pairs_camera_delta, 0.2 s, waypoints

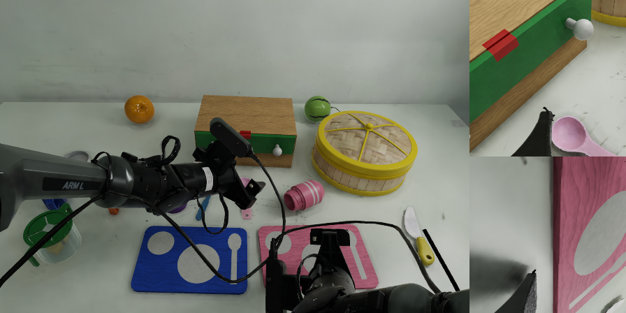R 156 187 497, 29 10 95, -1 -99 11, 98. L 19 31 596, 55 -3 83, 66 62 -41, 79. Camera 520, 1 -74 -67

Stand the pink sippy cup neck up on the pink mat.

R: position x=-8 y=+4 z=-5 rotation rx=-6.8 ry=-2.2 rz=+0.7 grip=+1 | L: position x=+57 y=+36 z=-1 rotation rx=+0.9 ry=+9.6 rz=+7.0 grip=+1
